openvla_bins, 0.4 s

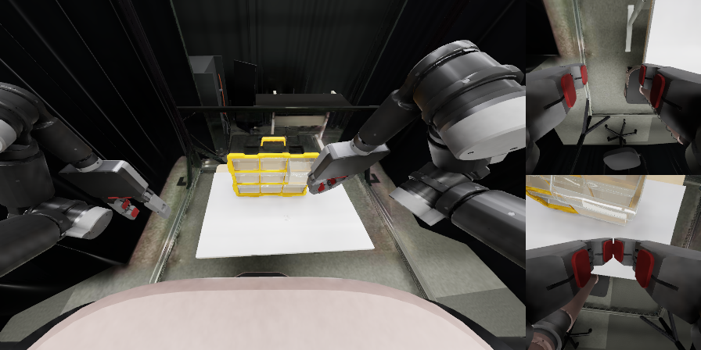R 200 55 556, -5 44 89, 99 -12 11, 13. L -430 150 564, -1 66 75, 100 1 1, 105. Base. Camera 714, 0 -66 -75

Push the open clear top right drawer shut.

114 123 133 132 129 131 31 128 128 128 128 128 128 255 128 128 128
